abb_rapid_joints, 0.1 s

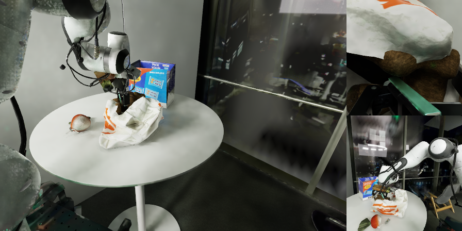R joints 4 28 16 -105 -3 146 53, 661 237 79, 19 17 -97, 54 81 24, 72. Camera -52 -331 460, 83 34 -44, 39 -92 4
MoveAbsJ [4.0,27.9,15.8,-105.1,-2.8,146.0,53.1], vmax, fine, tool0;
g_MoveTo 72.3;

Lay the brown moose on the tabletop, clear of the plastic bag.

MoveAbsJ [4.2,29.0,15.4,-105.4,-3.5,148.8,52.6], vmax, fine, tool0;
g_MoveTo 72.2;
